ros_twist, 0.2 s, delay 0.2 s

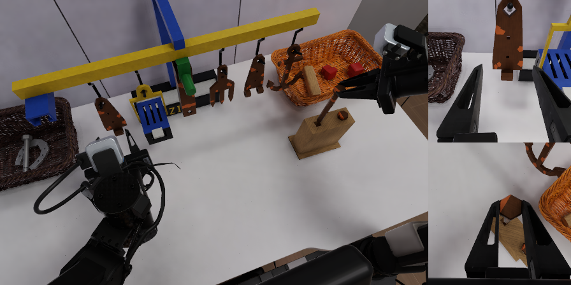R 310 -296 243, 51 57 -64, 74 -67 -1, 21. L 375 146 210, 99 5 -16, 4 -100 -1, 48. Camera 89 50 655, 43 -16 -89, -34 -94 0

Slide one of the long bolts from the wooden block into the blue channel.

right_twist: {linear: {x: 0.016, y: 0.201, z: 0.026}, angular: {x: 0.16, y: -0.15, z: 0.43}}
right_gripper: {position: 0.000}
left_twist: {linear: {x: -0.164, y: -0.138, z: 0.035}, angular: {x: 0.73, y: -0.27, z: -0.63}}
left_gripper: {position: 0.041}
